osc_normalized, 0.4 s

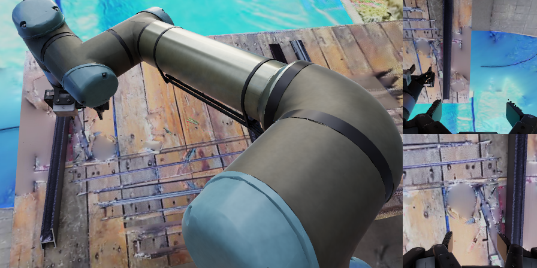R 509 165 106, 0 0 -100, 10 100 0, 63. L 379 361 409, 47 2 -88, 0 100 2, 87. Camera 92 25 766, 42 -19 -89, -21 -97 11

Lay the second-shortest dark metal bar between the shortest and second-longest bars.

[0.025, 0.419, -0.110, 0.000, 0.000, 0.000, -0.46, 0.000, 0.000, 0.000, 0.000, 0.000, 0.000, -0.99]
